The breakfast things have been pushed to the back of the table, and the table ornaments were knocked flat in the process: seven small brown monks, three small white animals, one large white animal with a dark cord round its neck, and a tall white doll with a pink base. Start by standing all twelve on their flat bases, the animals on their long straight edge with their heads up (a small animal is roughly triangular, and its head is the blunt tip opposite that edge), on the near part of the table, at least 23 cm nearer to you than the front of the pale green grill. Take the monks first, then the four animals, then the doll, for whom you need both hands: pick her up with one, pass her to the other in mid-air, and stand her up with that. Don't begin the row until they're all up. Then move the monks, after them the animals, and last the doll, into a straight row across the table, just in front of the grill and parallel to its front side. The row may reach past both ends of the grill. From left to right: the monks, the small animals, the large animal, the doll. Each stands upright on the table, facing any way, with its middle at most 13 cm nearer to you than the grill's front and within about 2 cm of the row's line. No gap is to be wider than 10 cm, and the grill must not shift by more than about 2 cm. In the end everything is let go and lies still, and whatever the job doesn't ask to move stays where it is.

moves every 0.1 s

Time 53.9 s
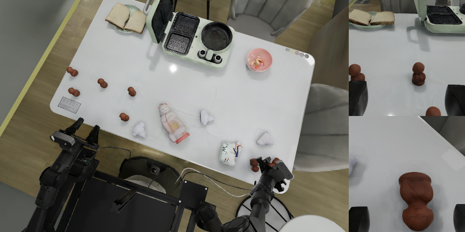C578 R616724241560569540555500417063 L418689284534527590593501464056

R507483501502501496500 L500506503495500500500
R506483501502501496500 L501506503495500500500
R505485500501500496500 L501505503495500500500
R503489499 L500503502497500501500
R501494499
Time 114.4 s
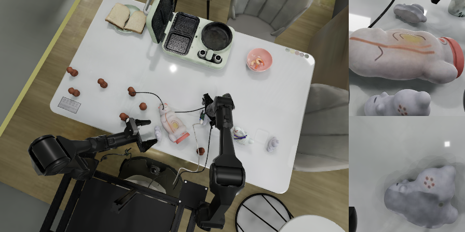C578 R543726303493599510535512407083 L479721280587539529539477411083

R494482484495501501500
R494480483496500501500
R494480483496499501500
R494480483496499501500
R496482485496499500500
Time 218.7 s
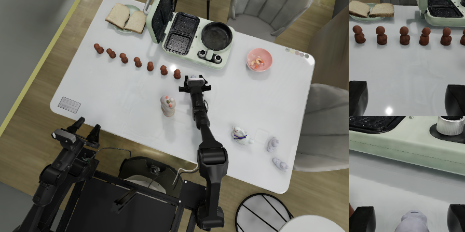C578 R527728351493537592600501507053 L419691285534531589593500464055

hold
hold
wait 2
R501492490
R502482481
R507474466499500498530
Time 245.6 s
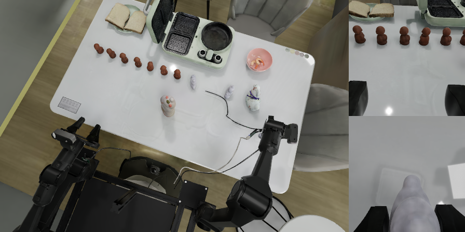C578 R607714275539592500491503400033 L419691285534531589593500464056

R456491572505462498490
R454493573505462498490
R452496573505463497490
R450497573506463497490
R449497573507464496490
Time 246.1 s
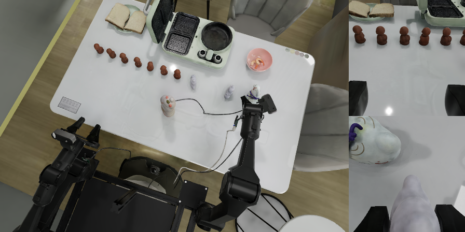C578 R587711301535592521542505409033 L419691285534531589593500464056

R448497573508464496490
R446497574510465495490
R445498574511466495490
R445500575512467495490
R445502575513468495490
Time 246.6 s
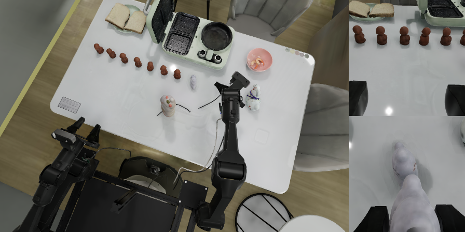C578 R567714324526589537576504435033 L419691285534531589593500464056

R448505569513471495490
R450506562514474495490
R461507549513480496490
R469507540513485498490
R482506529512492500490
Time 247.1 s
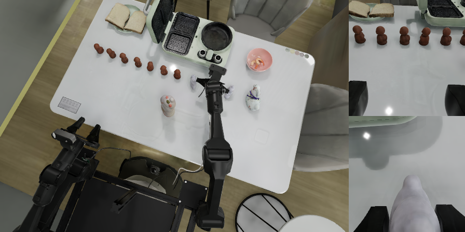C578 R550726341517586547594500465033 L419691285534531589593500464056

R490505522511497502490
R494500518511499502490
R494498516510499502490
R495494515510499502523
R495491514509499502523
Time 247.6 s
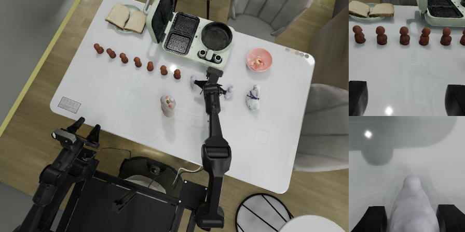C578 R549733342516586547594501466044 L419691285534531589593500464056

R494477511509499502518
R494466507510500502500
R493461501508500502500
R492456498507500502500
R492460498507500502500
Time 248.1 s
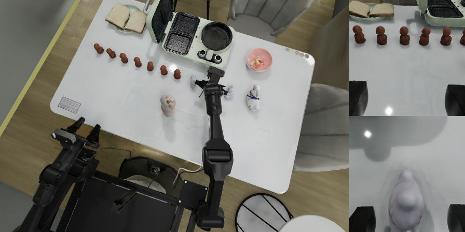C578 R549727339517587547594500465054 L419691285534531589593500464056

R492465499507499501500
R493474504507499502500
R494480508508499502500
R495483510508499502500
R494484511508499502500
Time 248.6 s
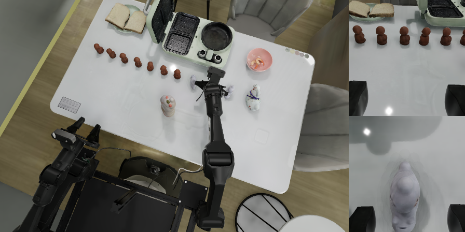C578 R548723337517587546594500466054 L419691285534531589593500464056

R494483511508499502500
R494483511508499502500
R495485511508500502500
R496489509506500502500
R497494506504500501500
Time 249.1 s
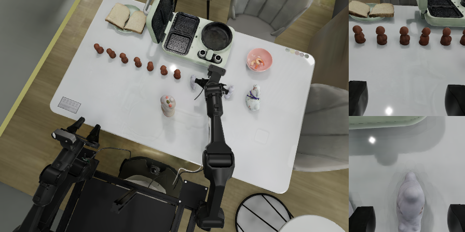C578 R548720339516585551594503466054 L419691285534531589593500464056

R498497503
R499498502
hold
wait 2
R498488492
R495476484499500500500
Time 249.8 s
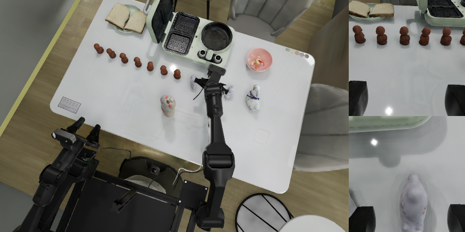C578 R547717338515584552594504466054 L419691285534531589593500464056

R487463473502496500530
R481457465504493500530
R475465452508488500516
R471474444511485500500
R467489438515482501500
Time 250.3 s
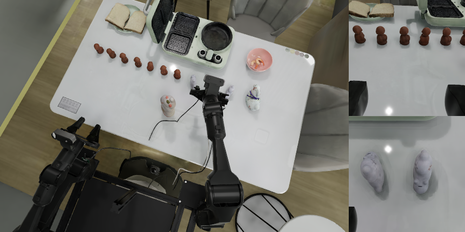C578 R538700319508578562597508479083 L419691285534531589593500464056

R465500437517481501500
R461507440521480501500
R458511444525480501500
R457511452528481500500
R457510459529482500500
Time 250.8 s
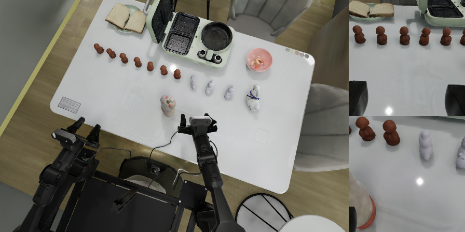C578 R522700292486554583599510510083 L419691285534531589593500464056

R455516476527482498500
R452523489524483498500
R456525499519486497500
R462527502514489497500
R478521504508494498500
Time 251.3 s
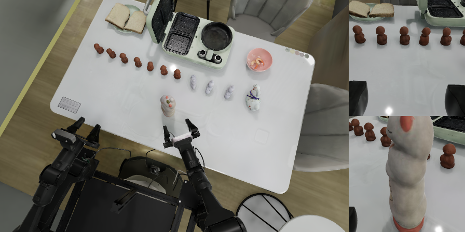C578 R503705286465528589593501536083 L419691285534531589593500464056

R491516504504498499500
R499513503
R501513503
R502513502
R502514503
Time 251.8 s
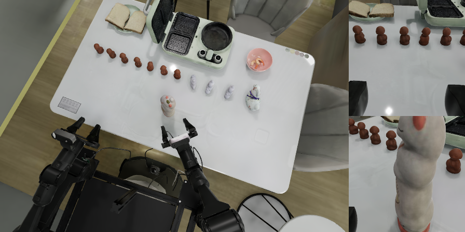C578 R502707287464526590593500537083 L419691285534531589593500464056

R502511502
R501506501
R501502501
R500501500
hold
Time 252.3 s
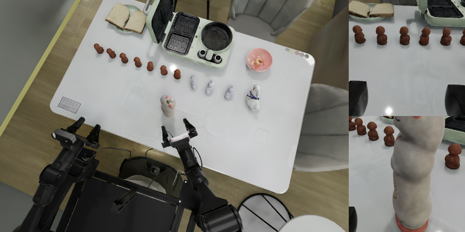C578 R502709287465527590593500536083 L419691285534531589593500464056

hold
hold
R498502509
R495505519
R491507531
R490507538
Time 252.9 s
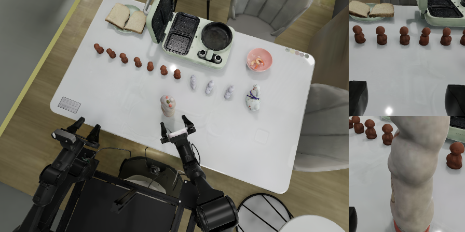C578 R500712293466527590593500536083 L419691285534531589593500464056

R489509541
R487511540
R487509536501500500500
R488505533
R490501526
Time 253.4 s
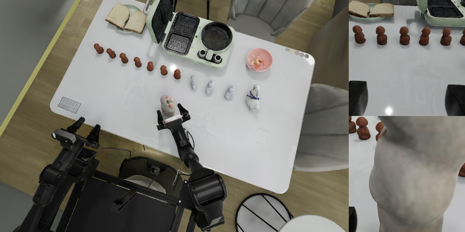C578 R496718307466527590593500536083 L419691285534531589593500464056

R492498521
R495495513502500501460
R497491507502500501460
R498489504502500501460
R498488503502500501460
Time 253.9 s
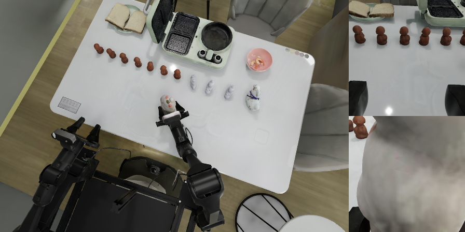C578 R494720311466528590594500535061 L419691285534531589593500464056

R499488503502500501460
R499488504502500501460
R498457507510500504490
R496426510519500507490
R497430509518500507490
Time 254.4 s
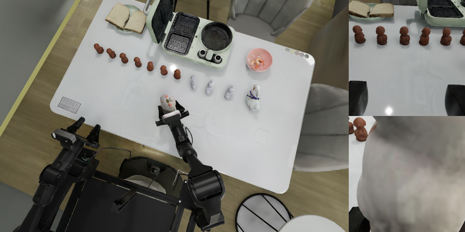C578 R494716312466526590594500535061 L419691285534531589593500464056

R498439508517500507490
R498454506514500505490
R498464504511500504490
R498466504511500504490
R499466504511500504490
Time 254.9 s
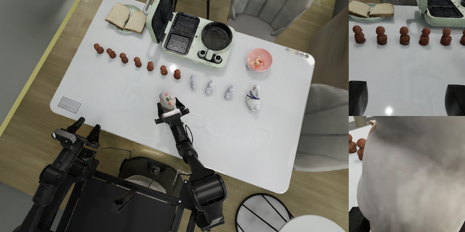C578 R494711313466521591594500535061 L419691285534531589593500464056

R499470504510500504490
R499477503507500503490
R499488502503500501490
R500497501
R500502500
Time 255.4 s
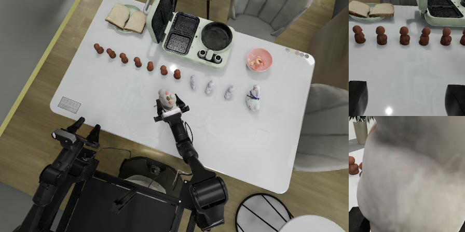C578 R493702314465511593594500535061 L419691285534531589593500464056

R500503500
R500503500
R500503500
R500502500
hold
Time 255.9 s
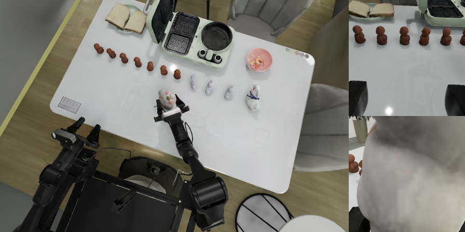C578 R493703314465512593594500535061 L419691285534531589593500464056

hold
hold
R505491501501501501490
R510481502501502501490
R526476503501505502490
R540476505500507502490
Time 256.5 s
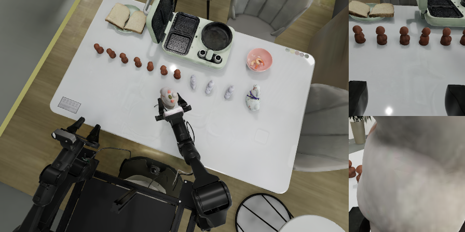C578 R497697315468511594595500533061 L419691285534531589593500464056

R552477505501509502490
R557480503500510501490
R558483500500510501490
R558485499500511501490
R559487499499511501490
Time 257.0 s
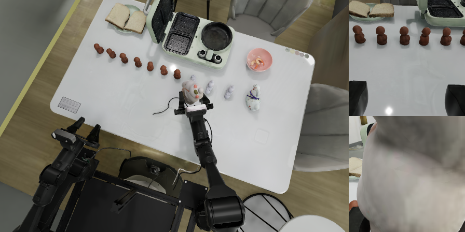C578 R518687317481508598598502519061 L419691285534531589593500464056

R560488500499511501490
R561490500499512501490
R561491501499512501490
R562494502499512500490
R563495503498512501490
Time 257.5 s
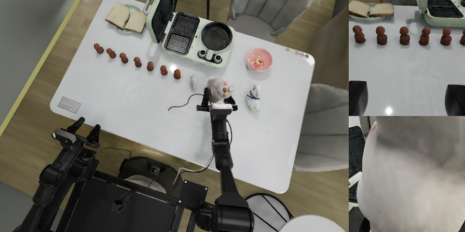C578 R544682317498508600600503502061 L419691285534531589593500464056

R564501503497512501490
R564506502496512501490
R564508501496513501490
R565510500496513502490
R565512499495513502490
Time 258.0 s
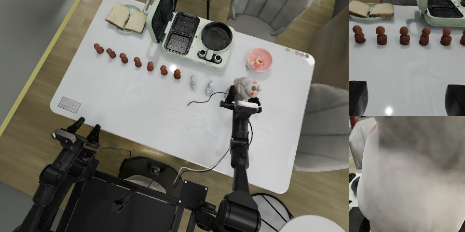C578 R569680317515510598599502485061 L419691285534531589593500464056

R565512498496512502490
R565513498496512502490
R565514497496512503490
R564515496495512503490
R564517496495512503490
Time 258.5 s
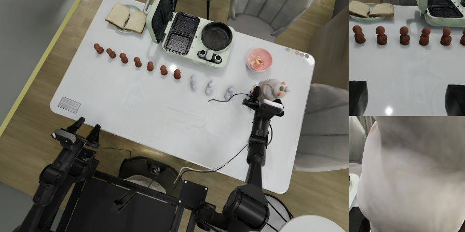C578 R598684316532515593594501467061 L419691285534531589593500464056

R563520496495511503490
R562521496496511503490
R561524495496510503490
R559525494496510503490
R557529493496510503490
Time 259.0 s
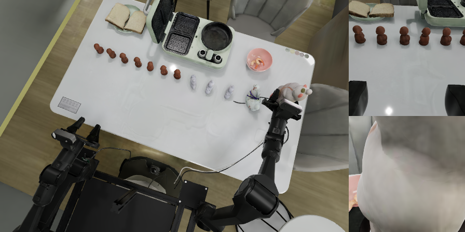C578 R620692316542521588590501456061 L419691285534531589593500464056

R554531491496509503490
R544532492498507502490
R535531493500505500490
R520529495501504500490
R510525497502502499490
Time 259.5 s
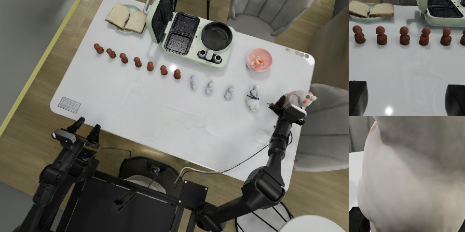C578 R635710314548527583586500450061 L419691285534531589593500464056

R505515498502502499490
R504510497503502499490
R504506496502502500490
R503504496502502500490
R503504496502502500490
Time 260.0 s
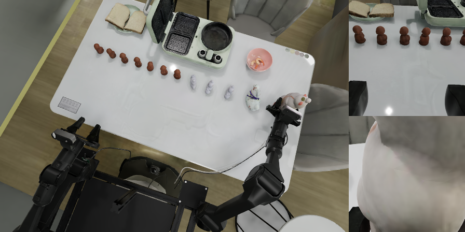C578 R635716314549526583586500450061 L419691285534531589593500464056

R503506497502502500490
R501530491494503504524
R499554484486504509524
R496539479488504508519
R493530474489504507500
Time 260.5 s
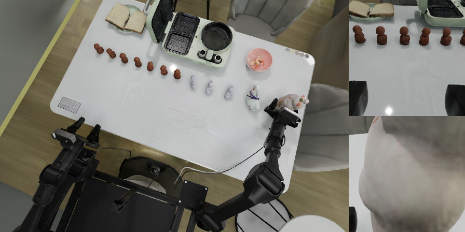C578 R635722312549529582586499449083 L419691285534531589593500464056

R488515472493502505500
R487499472498501502500
R488491475501500500500
R488490479502500499500
R492503484
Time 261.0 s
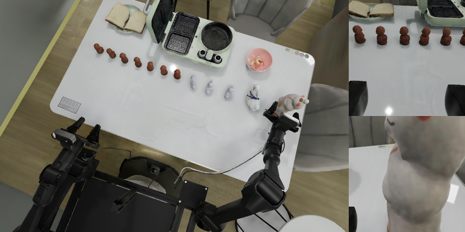C578 R630713306548523585587499451083 L419691285534531589593500464056

R496515487496501503500
R500523489494502505500
R501526489493502505500
R501527489493502505500
R500526489493503505500
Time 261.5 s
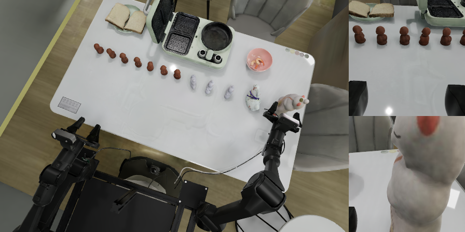C578 R629710306548520586588498452083 L419691285534531589593500464056

R501523491494503505500
R501518494495502504500
R501511496497501503500
R501507497
R500505499
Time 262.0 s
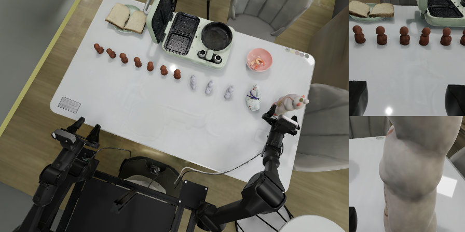C578 R629715303548526583587499450083 L419691285534531589593500464056

R500503500
hold
hold
hold
hold
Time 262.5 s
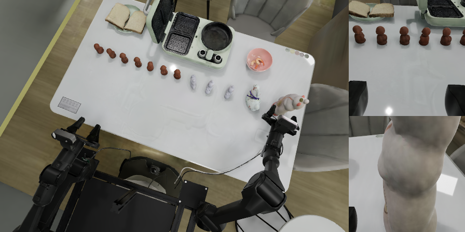C578 R629716303548527583587500450083 L419691285534531589593500464056

R495493489
R490485478
R480478461
R473472452501500499500
R463475446498501501500
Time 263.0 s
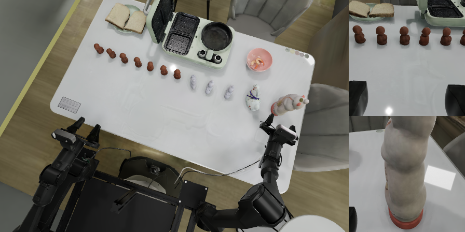C578 R622711289549530582586500449083 L419691285534531589593500464056

R455480444495502502500
R446487448491502504500
R440493451487503506500
R437497454485503505500
R435499456484502505500
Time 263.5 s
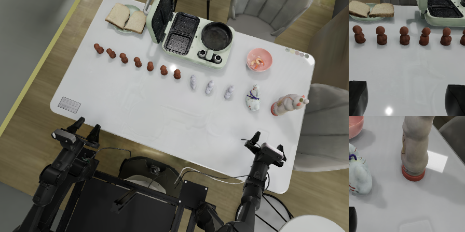C578 R599701268550541576585496447083 L419691285534531589593500464056

R436501455486500504500
R437502454487499504500
R437501453492496503500
R437500453496494501500
R440499454502490501500
